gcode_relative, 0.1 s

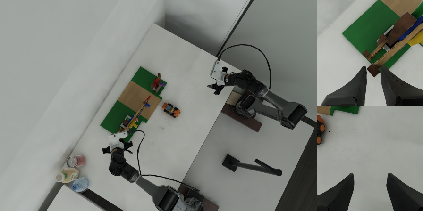R 223 -299 159, 47 7 -88, 15 -99 0, 46. L 487 199 135, 36 -34 -87, -73 -69 -3, 19. Camera 291 131 1440, 8 -14 -99, -86 -50 0

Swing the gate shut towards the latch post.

T1 G91 G1 X0.0 Y0.0 Z0.0 A0.0 B0.0 C0.0 S46.3
T2 G91 G1 X1.3 Y-3.7 Z-0.2 A0.0 B0.1 C-1.0 S17.9
